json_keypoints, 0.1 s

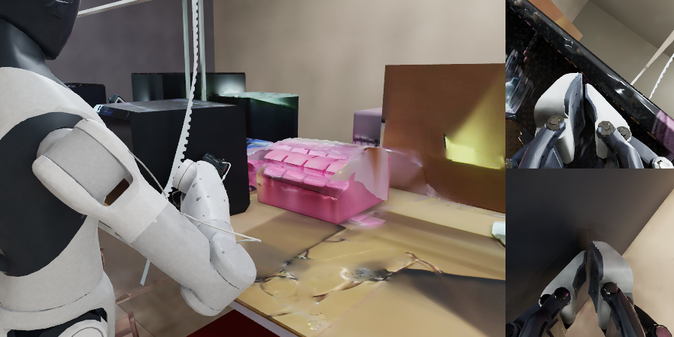R 446 51 68, 56 67 -49, 50 -74 -45, 0. L 479 430 317, 60 -67 43, -73 -23 65, 0. Camera -253 -881 451, 68 69 -24, 71 -70 -1
{"right": {"points": [379.4, -29.7, 126.5, 441.4, 58.3, 72.5, 451.3, 43.5, 63.5]}, "left": {"points": [406.8, 511.3, 265.3, 471.3, 428.0, 323.6, 485.9, 432.6, 310.7]}}

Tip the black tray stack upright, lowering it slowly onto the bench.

{"right": {"points": [375.6, -23.3, 130.6, 436.8, 66.2, 78.1, 447.0, 51.6, 69.1]}, "left": {"points": [405.8, 503.3, 268.6, 468.6, 418.6, 326.8, 483.3, 423.2, 314.0]}}
